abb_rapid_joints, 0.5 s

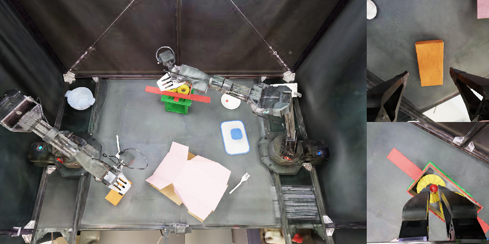R joints -21 26 -28 -19 70 42, 264 37 193, 42 23 -88, 49 -87 1, 11. L joints -33 -10 43 1 59 -89, -142 259 73, 1 1 -100, -58 -81 -1, 69. Camera -308 4 1033, 42 -2 -91, -2 -100 1
T_ROB_R: MoveAbsJ [-20.7,26.1,-27.7,-19.4,70.2,42.3], vmax, fine, tool0;
T_ROB_R: g_MoveTo 10.8;
T_ROB_L: MoveAbsJ [-33.3,-10.1,43.2,0.8,58.7,-89.4], vmax, fine, tool0;
T_ROB_L: g_MoveTo 69.4;

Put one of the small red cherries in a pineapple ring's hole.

T_ROB_R: MoveAbsJ [-20.3,25.1,-25.8,-19.6,68.4,43.0], vmax, fine, tool0;
T_ROB_R: g_MoveTo 0.0;
T_ROB_L: g_MoveTo 69.8;
